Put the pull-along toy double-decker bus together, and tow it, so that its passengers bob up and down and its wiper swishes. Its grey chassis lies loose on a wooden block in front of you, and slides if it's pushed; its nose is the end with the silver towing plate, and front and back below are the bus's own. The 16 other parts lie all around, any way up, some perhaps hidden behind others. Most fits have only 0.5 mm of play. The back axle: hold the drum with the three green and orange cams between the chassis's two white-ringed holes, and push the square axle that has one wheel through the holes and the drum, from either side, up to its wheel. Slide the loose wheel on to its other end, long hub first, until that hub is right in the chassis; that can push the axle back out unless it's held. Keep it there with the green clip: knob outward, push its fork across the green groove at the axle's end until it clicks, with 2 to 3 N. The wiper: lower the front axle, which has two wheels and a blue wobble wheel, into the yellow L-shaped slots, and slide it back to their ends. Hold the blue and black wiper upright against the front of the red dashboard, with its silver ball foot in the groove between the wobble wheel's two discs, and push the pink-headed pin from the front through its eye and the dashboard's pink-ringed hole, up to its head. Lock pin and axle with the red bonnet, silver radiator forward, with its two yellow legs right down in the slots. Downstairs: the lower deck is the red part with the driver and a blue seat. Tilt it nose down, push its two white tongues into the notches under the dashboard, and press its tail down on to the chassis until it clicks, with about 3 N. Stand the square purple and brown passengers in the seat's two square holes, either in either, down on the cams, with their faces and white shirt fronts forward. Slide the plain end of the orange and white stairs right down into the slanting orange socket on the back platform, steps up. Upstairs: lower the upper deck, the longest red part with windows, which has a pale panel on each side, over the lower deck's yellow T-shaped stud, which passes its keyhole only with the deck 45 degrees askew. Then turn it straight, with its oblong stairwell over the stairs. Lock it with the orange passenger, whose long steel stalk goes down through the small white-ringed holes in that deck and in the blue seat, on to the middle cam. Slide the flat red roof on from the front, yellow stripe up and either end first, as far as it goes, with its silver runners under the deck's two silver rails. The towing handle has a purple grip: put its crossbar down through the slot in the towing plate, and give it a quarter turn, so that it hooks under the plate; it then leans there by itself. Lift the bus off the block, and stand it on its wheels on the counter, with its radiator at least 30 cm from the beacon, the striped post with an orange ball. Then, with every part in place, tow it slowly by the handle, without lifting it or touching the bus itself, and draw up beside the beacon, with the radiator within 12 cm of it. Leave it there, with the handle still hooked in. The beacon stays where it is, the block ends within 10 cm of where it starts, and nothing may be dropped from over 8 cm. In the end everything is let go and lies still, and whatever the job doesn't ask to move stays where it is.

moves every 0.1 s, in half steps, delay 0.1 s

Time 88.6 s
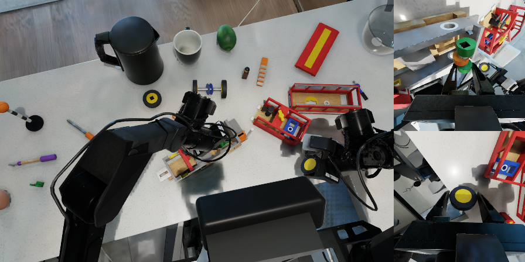C574 R577682276471596503530507595059 L521682292562578506569441542029

R480498485509466495490
R483498488508470497490
R487498492506476497490
R487500492506478497490
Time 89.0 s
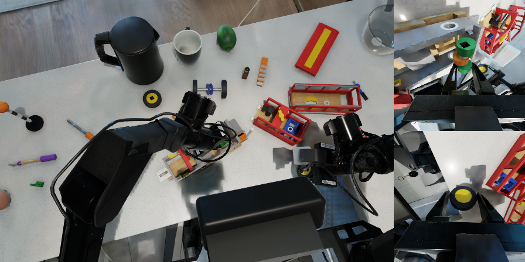C574 R575682274473596501511502599059 L521682292562578506569441542029

R487500492506478497490
R487502490504478497490
R491502493502482496490
R494500497502492498490
